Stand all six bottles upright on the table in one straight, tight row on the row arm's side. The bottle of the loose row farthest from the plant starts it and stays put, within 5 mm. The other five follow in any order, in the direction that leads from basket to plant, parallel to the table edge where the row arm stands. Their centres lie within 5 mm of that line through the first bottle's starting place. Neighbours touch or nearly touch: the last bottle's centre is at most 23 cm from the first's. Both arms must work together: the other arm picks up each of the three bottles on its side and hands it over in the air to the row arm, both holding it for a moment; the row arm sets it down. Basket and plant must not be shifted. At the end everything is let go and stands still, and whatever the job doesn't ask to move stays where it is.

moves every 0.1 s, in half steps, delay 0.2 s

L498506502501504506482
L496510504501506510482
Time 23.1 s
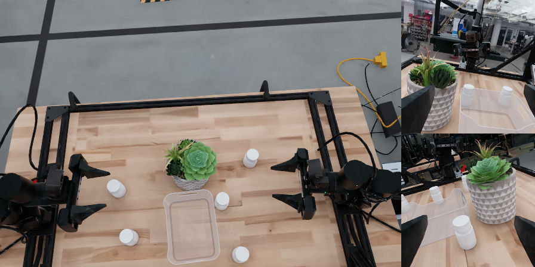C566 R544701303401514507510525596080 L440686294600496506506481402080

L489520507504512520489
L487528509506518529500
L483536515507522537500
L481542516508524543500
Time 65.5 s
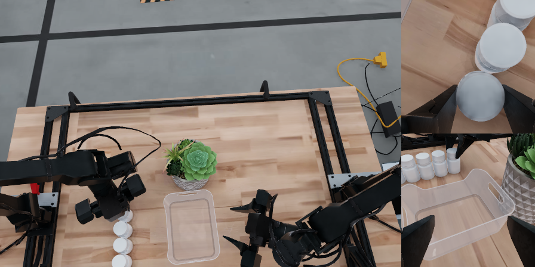C566 R514703277416547527530499596066 L440726286520591464412500452037

L500500500500500500519
L500498498
L496482506
L493464513
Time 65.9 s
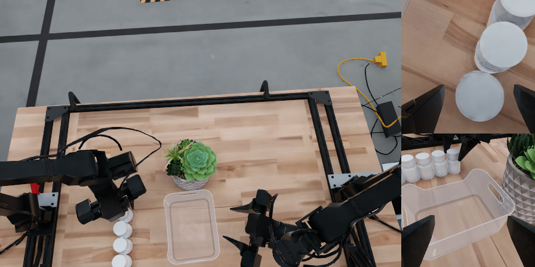C566 R514703277416547527530499596066 L440727286520591463412500453062

L488440525
L485424531
L476430526
L468446517
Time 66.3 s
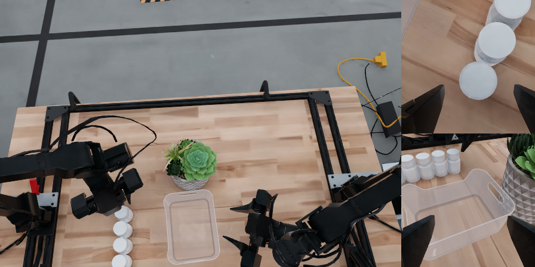C566 R514703277416547527530499596066 L439718289520591464412500452062

L473466510
L479480506
L488492503
L496496502
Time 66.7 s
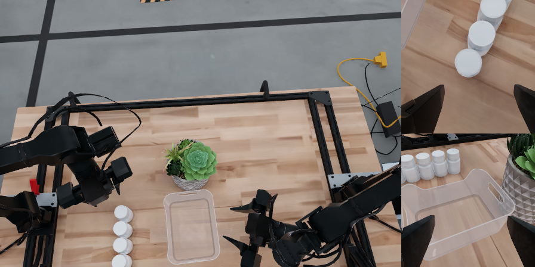C566 R514703277416547527530499596066 L434709293520591463412500452062

hold
hold
hold
hold
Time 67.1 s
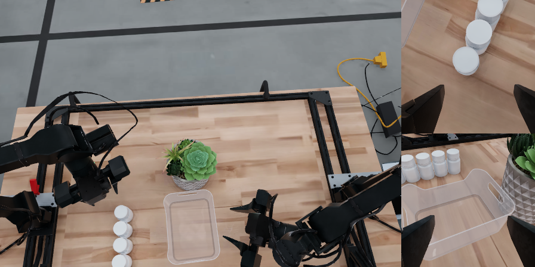C566 R514703277416547527530499596066 L433708293520591463412500452062

hold
hold
hold
hold
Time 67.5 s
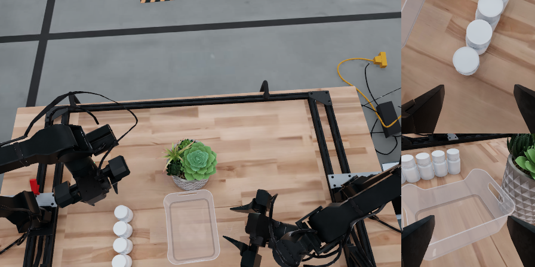C566 R514703277416547527530499596066 L433708293520591463412500452062

hold
hold
hold
hold
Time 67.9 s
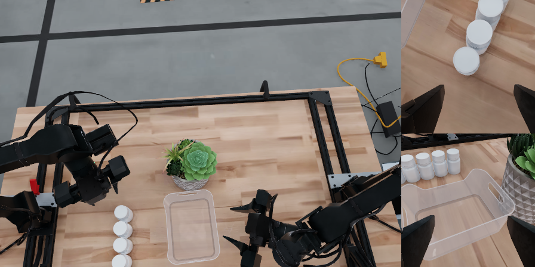C566 R514703277416547527530499596066 L433708293520591463412500452062

hold
hold
hold
hold
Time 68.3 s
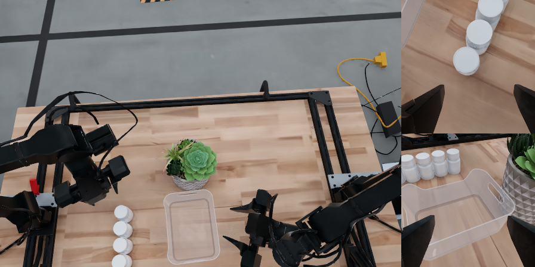C566 R514703277416547526530499596066 L433708293520591463412500452062

done
